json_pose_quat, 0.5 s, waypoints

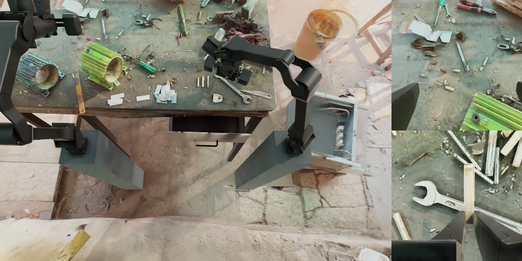R 295 -167 53, 25 -11 -96, -40 -91 0, 6. L 355 423 283, 77 -2 -64, -1 -100 2, 86. Camera -263 -21 920, 34 -1 -94, 0 -100 1
{"right": {"position": [0.295, -0.167, 0.053], "rotation": [0.027, 0.969, -0.205, 0.136], "gripper": 0.006}, "left": {"position": [0.355, 0.423, 0.283], "rotation": [0.010, 0.905, -0.003, 0.426], "gripper": 0.086}}

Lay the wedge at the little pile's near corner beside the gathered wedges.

{"right": {"position": [0.280, -0.040, 0.041], "rotation": [0.004, 0.989, -0.038, 0.142], "gripper": 0.003}, "left": {"rotation": [0.010, 0.904, -0.003, 0.426]}}
